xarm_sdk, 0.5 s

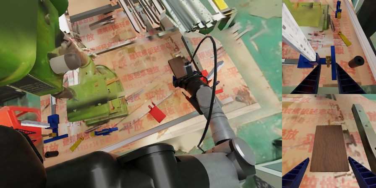R 378 -502 17, 82 3 -58, 4 -100 0, 95. L 281 343 122, -4 -77 -63, -100 6 0, 36. Camera 74 -247 843, 31 1 -95, -31 -94 -11
right.set_servo_cartesian([377.9, -501.9, 16.9, -179.9, -54.7, 2.1])
right.set_gripper_position(782)
left.set_servo_cartesian([281.1, 342.6, 122.4, 179.8, -50.9, -93.0])
left.set_gripper_position(296)

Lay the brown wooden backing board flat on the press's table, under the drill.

right.set_servo_cartesian([382.7, -502.4, 11.7, -180.1, -54.9, 2.4])
right.set_gripper_position(342)
left.set_servo_cartesian([281.0, 342.6, 122.3, 179.7, -50.8, -92.9])
left.set_gripper_position(305)
